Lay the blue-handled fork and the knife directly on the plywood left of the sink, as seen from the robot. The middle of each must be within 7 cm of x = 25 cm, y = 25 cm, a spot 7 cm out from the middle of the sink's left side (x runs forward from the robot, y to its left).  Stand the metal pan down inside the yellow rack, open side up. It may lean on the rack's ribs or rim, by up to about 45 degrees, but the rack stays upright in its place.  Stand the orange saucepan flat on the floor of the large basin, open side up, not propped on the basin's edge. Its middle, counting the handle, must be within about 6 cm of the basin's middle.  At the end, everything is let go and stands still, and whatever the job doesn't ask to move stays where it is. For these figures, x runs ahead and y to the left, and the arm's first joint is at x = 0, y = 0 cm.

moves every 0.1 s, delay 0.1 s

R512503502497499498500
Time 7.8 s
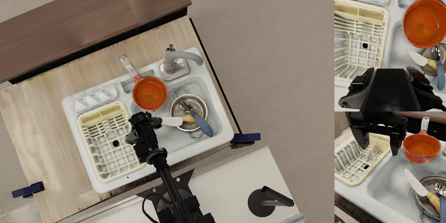C581 R485824286496600507415500448056

R523504505495498497500
R532507506493499495492
R535509506491499495492
R537508507491499494495
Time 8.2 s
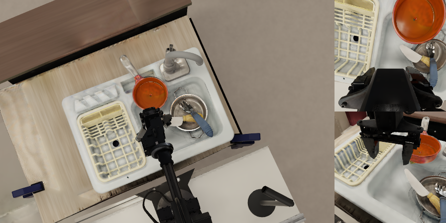C581 R495827287501600497418499442049

R526504506495501496500
R525505506495500496494
R528505506494498495494
R529506506494499495500
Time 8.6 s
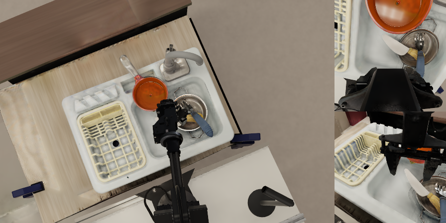C581 R506830289508599488420499440044

R524504505495499496500
R517502504497500497500
R514501503498500498500
R513501503498500498500
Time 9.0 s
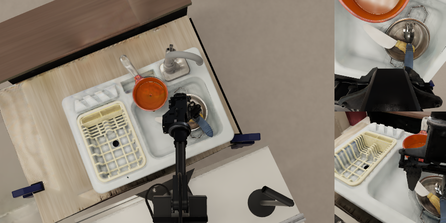C581 R513831290512598484421499438044

R513501503498500498500
R511500503
R510500502499501498500
R509500502499501498500
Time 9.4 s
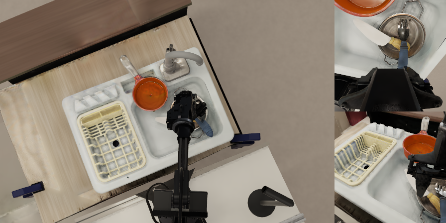C581 R517832291515597481422499437044

R509500502498500498500
R509499502
R506499501
R504499501
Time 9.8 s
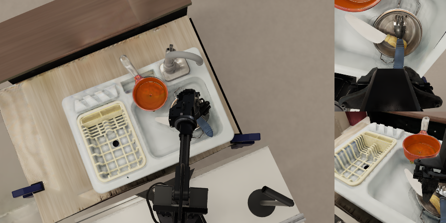C581 R519833291516596479423499437044

R503499501
R503498501
R503498501
R503498501
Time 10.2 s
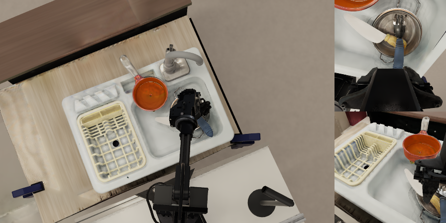C581 R519833291516596479422499437044

R501499500
hold
hold
R508505496
R515511493
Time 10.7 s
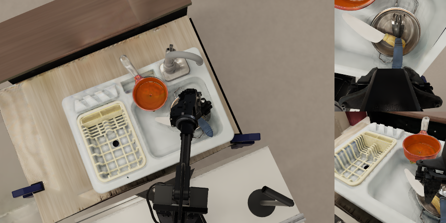C581 R521833291516596479422499437044

R515520492
R511527492
R505527494
R502525496
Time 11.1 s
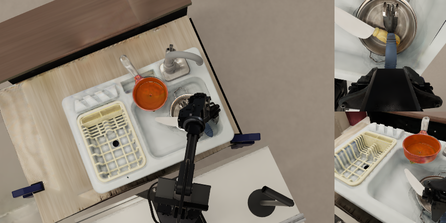C581 R526840290517597480422501437044

R499518497
R499511497
R500506498500500500460
R499504498500500500460
